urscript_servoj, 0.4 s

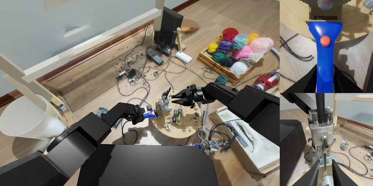R joints -38 24 61 -36 20 55 -67, 519 -137 185, -5 97 -23, 100 5 0, 22. L joints 21 -5 -40 42 -10 -39 -19, 476 25 22, 13 -44 -89, -96 -29 0, 27. Torso joints 260. Base. Camera 218 28 768, 50 2 -87, 2 -100 -1
servoj([-0.6693, 0.4188, 1.0679, -0.6243, 0.3567, 0.9574, -1.1772]) # right
rq_move(198) # right
servoj([0.3718, -0.0935, -0.6943, 0.7353, -0.1770, -0.6804, -0.3286]) # left
rq_move(186) # left
set_torso([0.260])
set_base([0.000, 0.000, 0.0000])

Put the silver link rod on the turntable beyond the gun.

servoj([-0.6638, 0.4131, 1.0614, -0.6258, 0.3487, 0.9574, -1.1559]) # right
rq_move(195) # right
rq_move(211) # left
set_base([0.000, 0.000, -0.0007])
